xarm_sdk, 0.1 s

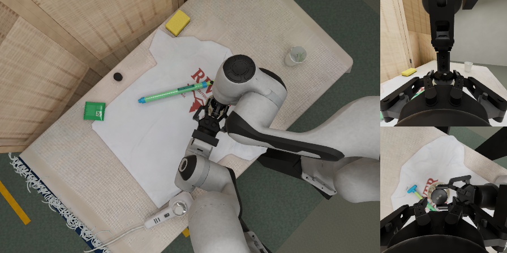R 482 -110 198, -5 5 -100, -35 93 6, 68. L 481 -107 162, 35 -93 -8, -94 -35 0, 53. Camera 469 65 1037, 3 -5 -100, -72 -69 1
right.set_servo_cartesian([482.1, -110.2, 198.1, 176.5, -1.5, -159.4])
right.set_gripper_position(678)
left.set_servo_cartesian([480.8, -106.6, 161.9, 178.0, -85.2, -67.5])
left.set_gripper_position(526)

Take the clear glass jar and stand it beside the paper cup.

right.set_servo_cartesian([482.5, -111.0, 180.0, 176.8, 0.1, -159.4])
right.set_gripper_position(680)
left.set_servo_cartesian([480.9, -106.6, 161.9, 178.0, -85.2, -67.4])
left.set_gripper_position(355)
